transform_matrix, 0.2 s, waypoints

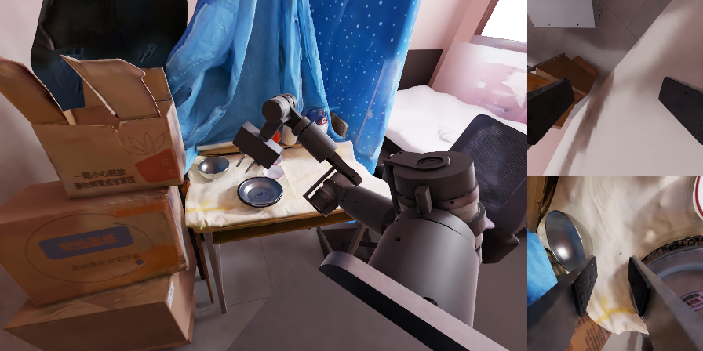R 617 -544 86, 46 16 -87, -83 -27 -49, 32. L 327 483 331, 26 -4 -96, -3 100 -5, 86. Base. Head -51 37. Camera 120 -57 591, 50 -61 -62, -76 -65 2
right matrix: 0.312 -0.831 0.461 0.617 -0.950 -0.270 0.157 -0.544 -0.006 -0.487 -0.874 0.086; gripper: 0.032
left matrix: -0.965 -0.030 0.262 0.327 -0.043 0.998 -0.043 0.483 -0.260 -0.052 -0.964 0.331; gripper: 0.086
base: 0.000 0.000 0.000
head: -0.882 0.647

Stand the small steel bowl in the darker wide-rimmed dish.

right matrix: 0.318 -0.796 0.515 0.654 -0.948 -0.268 0.171 -0.543 0.002 -0.542 -0.840 0.088
left matrix: -0.965 -0.030 0.261 0.327 -0.043 0.998 -0.044 0.483 -0.259 -0.054 -0.964 0.331
